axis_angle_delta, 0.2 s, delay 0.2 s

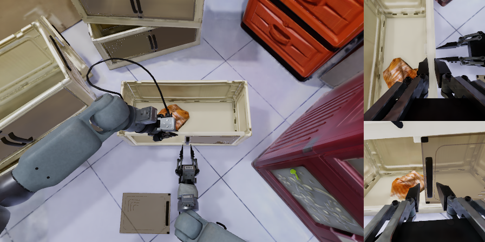R 465 -39 131, 96 10 -27, 10 -99 0, 31. L 497 3 225, 5 -57 -82, -100 -9 0, 11. Camera 323 -36 1016, 27 3 -96, 9 -100 0

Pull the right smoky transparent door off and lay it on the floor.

right position: 1.2 0.0 -0.3; rotation: -0.61 -0.57 -0.55 0.2; gripper: 2.8
left position: 0.0 0.0 0.0; gripper: 0.0
